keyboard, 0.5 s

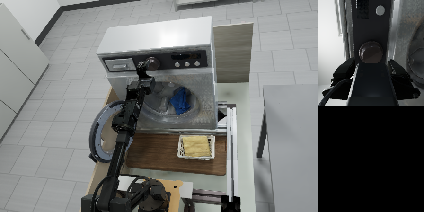R -156 494 542, 20 18 96, -1 98 -18, 55. Camera 927, -19 77 62, 97 24 0

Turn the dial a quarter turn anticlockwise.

> d4 f2 w14
